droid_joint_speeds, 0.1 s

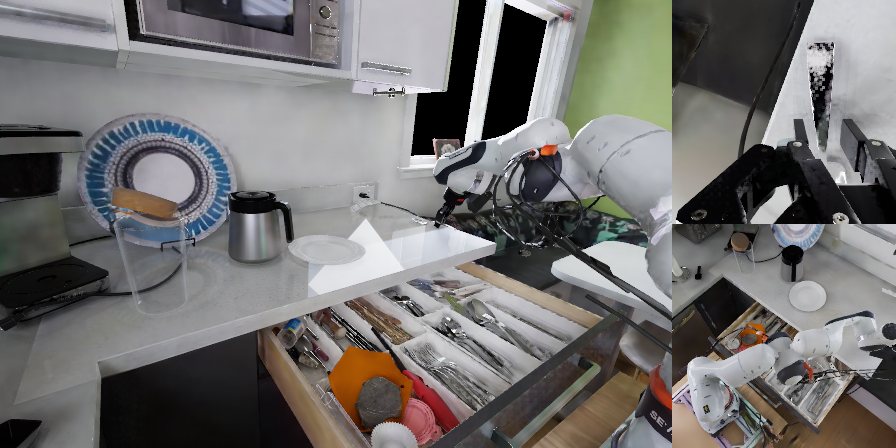R joints -25 68 -7 -45 22 136 -62, 805 -403 18, 43 -6 -90, -32 92 -22, 32. Camera -33 553 378, 82 -48 -30, -49 -87 4

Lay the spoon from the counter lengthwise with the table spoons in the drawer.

[-0.02, 0.03, 0.02, 0.07, 0.00, -0.04, -0.01, 0.99]
